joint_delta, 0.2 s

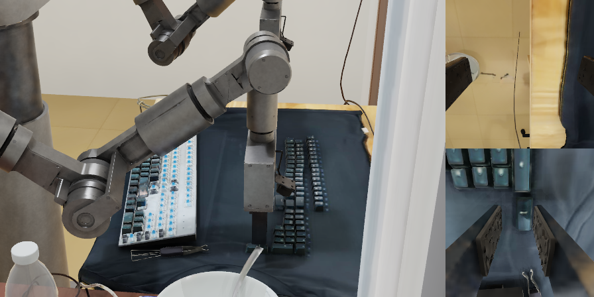R joints 144 -98 -96 -70 0 124 8, 506 -202 34, 1 0 -100, 4 -100 0, 26. L joints -118 -88 105 -108 -12 134 -21, 476 423 53, -1 0 -100, 2 -100 0, 94. Camera 573 -1208 713, -11 88 -46, 99 13 0

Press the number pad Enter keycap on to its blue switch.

R500509480504524497517499 L503500500498501498500499
